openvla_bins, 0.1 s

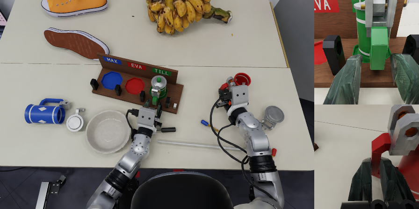R 230 -49 708, -25 -69 68, 96 -24 11, 9. L -9 -8 698, 26 -84 48, 97 24 -10, 33. Camera 678, 0 -39 -92

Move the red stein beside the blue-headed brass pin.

128 127 126 128 128 128 0 128 129 127 128 128 128 107
